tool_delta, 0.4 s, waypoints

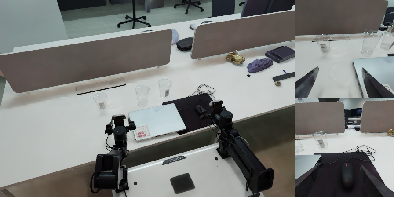R 364 938 863, -30 12 95, 95 4 30, 88. L -156 939 758, -14 17 98, 99 -2 15, 88. Camera 1072, 0 71 71, 100 0 0

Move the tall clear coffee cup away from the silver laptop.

L476602612473502506500
